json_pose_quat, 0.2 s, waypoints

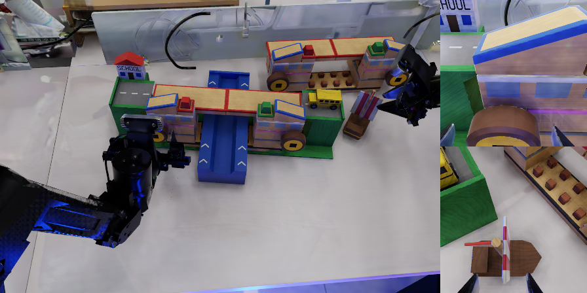R 517 -368 114, 37 61 -70, 85 -52 -1, 31. L 460 121 73, 96 -8 -25, -8 -100 -1, 73. Camera -2 0 710, 56 -2 -83, -2 -100 1
{"right": {"position": [0.517, -0.368, 0.114], "rotation": [0.193, -0.807, -0.448, -0.333], "gripper": 0.031}, "left": {"position": [0.460, 0.121, 0.073], "rotation": [0.022, 0.791, -0.035, 0.611], "gripper": 0.073}}

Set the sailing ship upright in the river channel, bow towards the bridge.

{"right": {"position": [0.525, -0.361, 0.105], "rotation": [0.183, -0.811, -0.444, -0.334], "gripper": 0.032}, "left": {"position": [0.460, 0.121, 0.074], "rotation": [0.022, 0.791, -0.034, 0.611], "gripper": 0.075}}
